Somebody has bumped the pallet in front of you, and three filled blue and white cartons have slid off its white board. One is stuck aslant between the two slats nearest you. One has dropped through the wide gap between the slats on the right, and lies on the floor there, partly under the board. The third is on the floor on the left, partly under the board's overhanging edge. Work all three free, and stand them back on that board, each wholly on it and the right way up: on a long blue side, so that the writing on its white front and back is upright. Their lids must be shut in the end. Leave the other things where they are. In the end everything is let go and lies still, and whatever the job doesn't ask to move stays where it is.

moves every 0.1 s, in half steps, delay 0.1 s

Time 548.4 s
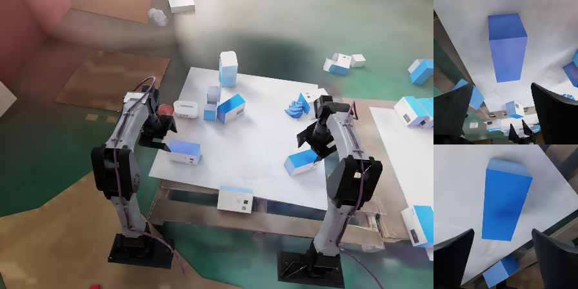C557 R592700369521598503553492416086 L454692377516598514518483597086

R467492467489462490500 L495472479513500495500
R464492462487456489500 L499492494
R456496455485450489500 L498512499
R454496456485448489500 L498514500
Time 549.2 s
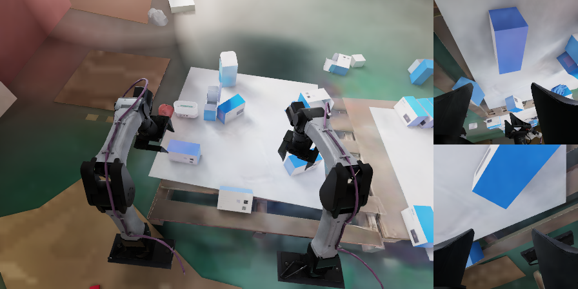C557 R575700356528596502585477453086 L453689375518597519518478596086

R459510459487448489500 L500506502
R460508464489448488500 L500506502
R459506467489448488500 L500506502
R457504467489448488500 L500506500
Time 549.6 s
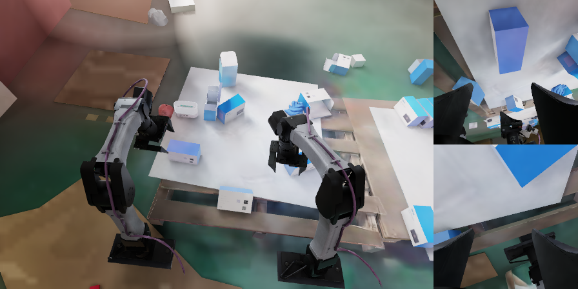C557 R566701350531595504593470480086 L453689375518597519518478596086

R457504467489450488500 L500506500
R458502465487450489500 L500504500
R458500463487450489500
R458498463487450489500
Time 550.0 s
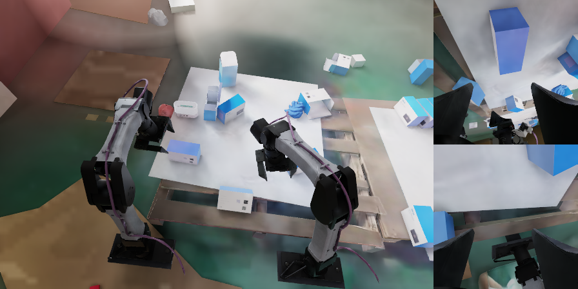C557 R558701345533594508594467504086 L453690375518597518518479596086

R457498461487448489500
R459498461487448489500
R459498461486450487500
R460498463486450487500
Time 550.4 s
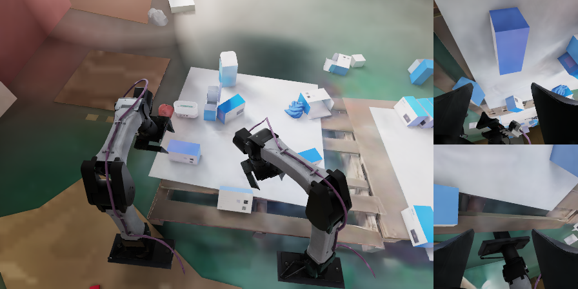C557 R548701338535593512587463534086 L453690375518597518518479596086

R458498465486450487500
R456500465485450487500
R453502468485450487500
R448504474486448487500
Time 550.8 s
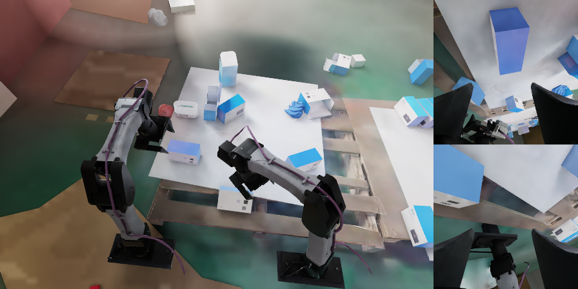C557 R540699330535592516572463558086 L453690375518597518518479596086

R445506477486448487500
R446510474484448485500
R446510474484450485500
R444510475485450487500
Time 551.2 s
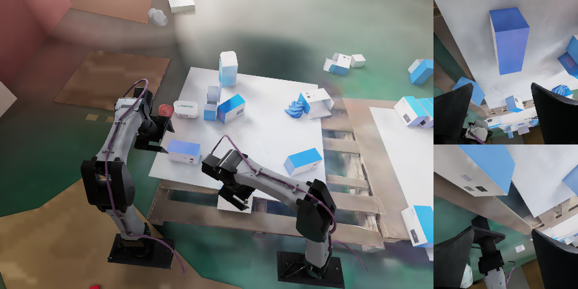C557 R532699325535592519555464576086 L453690375518597518518479596086

R444510473485450487500
R446510474485452487500
R461512483489464488500
R467520492489468488500
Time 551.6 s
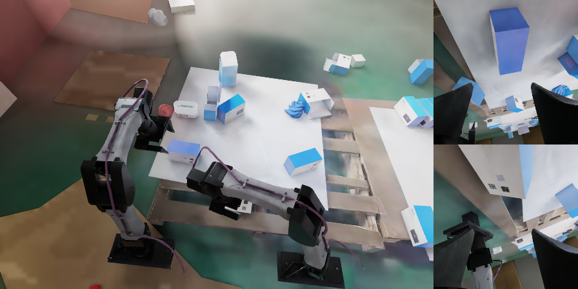C557 R523699320533591523533466588086 L453690375518597518518479596086

R470524497486472487500
R475524500488476486500
R483528506489482488500
R488528509491488490500
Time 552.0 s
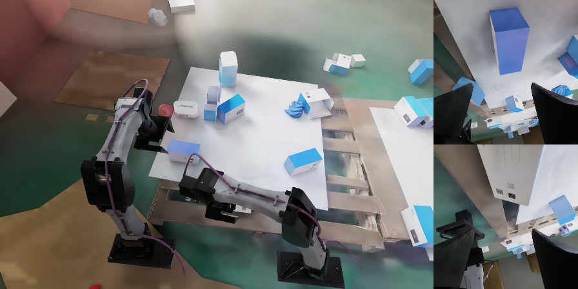C557 R520701319535591523520469593086 L453690375518597518518479596086

R491528513492492492500
R491530515492494492500
R491530515494494491500
R489532515494494491500
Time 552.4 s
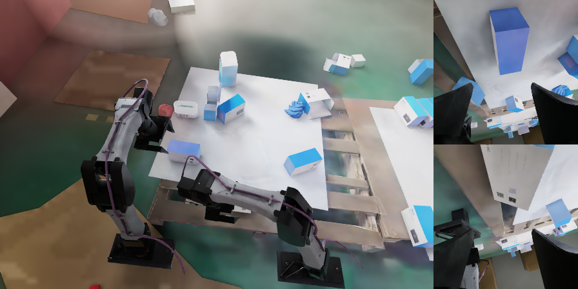C557 R520703320536591522517470594086 L453690375518597518518479596086

R491528515494496493500
R493522512495496495500
R493518512
R493516512
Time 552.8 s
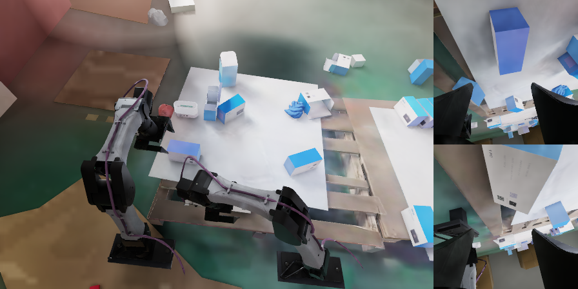C557 R519704320538590521514472595086 L453690375518597518518479596086

R493516512
R494518510
R498516509
R499510504
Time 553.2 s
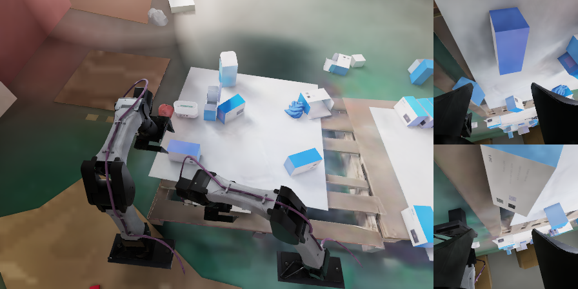C557 R519706321539590520513472595086 L453690375518597518518479596086

R497504503
hold
hold
hold
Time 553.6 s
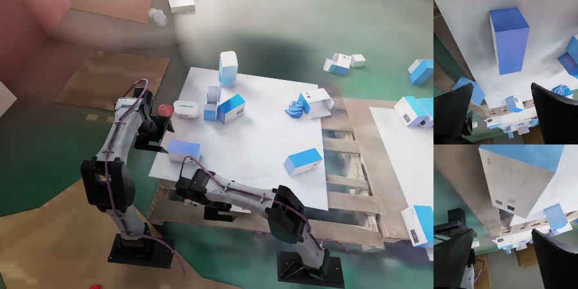C557 R519706322539590521513473595086 L453690375518597518518479596086

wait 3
R501514514501502504500
R501530531502502508500
R507542537
R520550532497498495500
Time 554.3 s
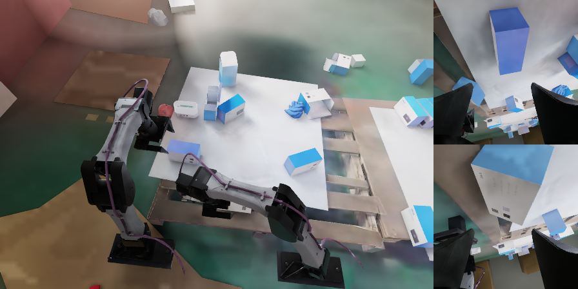C557 R517709327533592522517471594086 L453690375518597518518479596086

R519550518496496491500
R518546506496496491500
R517536492496496493500
R514528482498498492500
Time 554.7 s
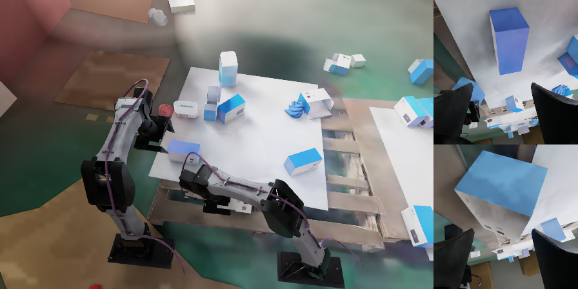C557 R517716330533592521516472595086 L453690375518597518518479596086

R515522478498498492500
R511518477499500494500
R510514483504500493500
R507512486511500493500
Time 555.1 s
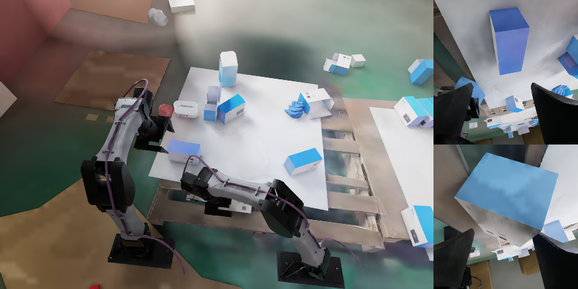C557 R518718329534592521516472595086 L453690375518597518518479596086

R507514488521500493500
R510514491529500491500
R512512489533502492500
R512506489535504491500
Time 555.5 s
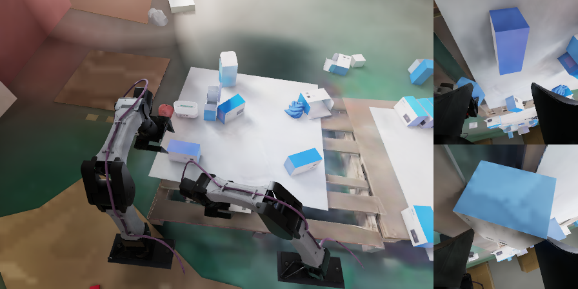C557 R518721330537587534513459590086 L453690375518597518518479596086

R512500497537504493500
R512494505542504494500
R513492503532504496500
R513490501522502497500
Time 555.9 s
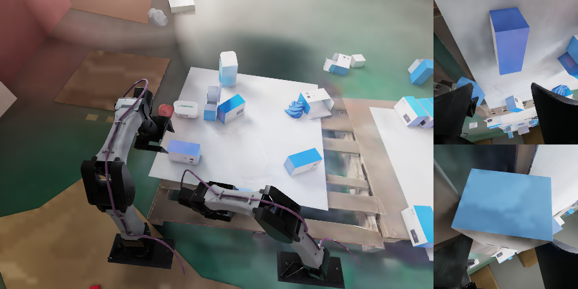C557 R519722330539579547514444582086 L453690375518597518518479596086

R512490499514502497500
R510490498510500498500
R507490496508500498500
R507492496507500496500
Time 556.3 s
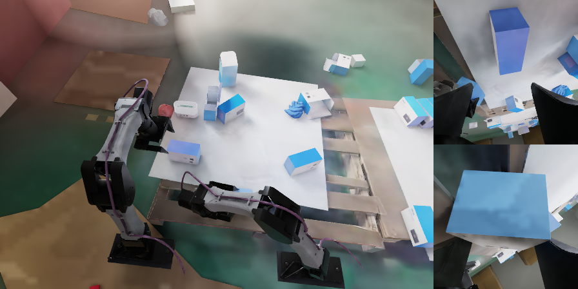C557 R519722330540577549514442580086 L453690375518597518518479596086

R505490495506500499476
R503492497504500499476
R501478498502500501484
R500464498502500501484
